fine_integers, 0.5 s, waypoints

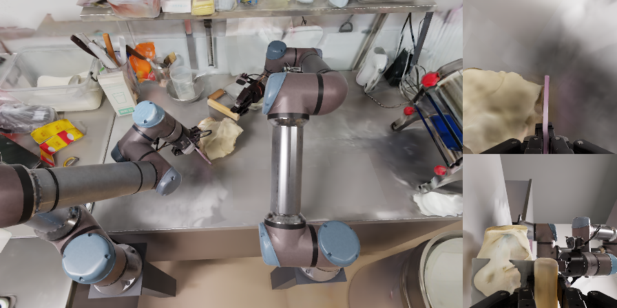R 533 -83 143, -74 68 -2, -1 1 100, 28. L 403 74 105, 24 -32 -92, -55 74 -40, 7. Camera -143 -31 923, 53 -3 -85, -6 -100 0
53306,-8264,14298,7706,-17495,-17209,2812,40268,7436,10493,-9311,28077,-5784,692

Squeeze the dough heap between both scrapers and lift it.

52109,-4753,14335,7724,-17470,-17215,43,39126,10906,10739,-9332,27994,-5892,35
